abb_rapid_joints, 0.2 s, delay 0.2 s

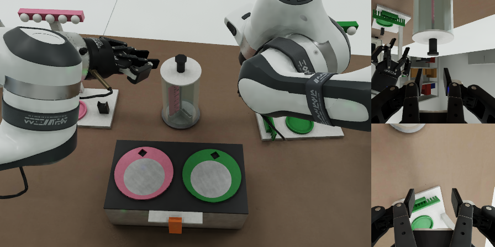R joints 16 10 13 -114 -15 143 -46, 598 -100 166, 35 6 -93, 93 -8 34, 56. L joints -38 -14 2 -135 -97 169 -76, 541 121 267, 61 -61 -50, 71 71 0, 35. Camera 36 4 733, 59 4 -81, 9 -100 1
T_ROB_R: MoveAbsJ [15.6,9.7,13.2,-113.8,-14.7,143.1,-46.1], vmax, fine, tool0;
T_ROB_R: g_MoveTo 56.4;
T_ROB_L: MoveAbsJ [-37.8,-13.9,1.7,-135.5,-96.9,168.7,-75.9], vmax, fine, tool0;
T_ROB_L: g_MoveTo 34.5;

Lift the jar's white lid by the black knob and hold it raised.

T_ROB_R: MoveAbsJ [10.5,8.2,17.1,-113.1,19.8,145.1,-67.5], vmax, fine, tool0;
T_ROB_R: g_MoveTo 55.9;
T_ROB_L: g_MoveTo 34.1;
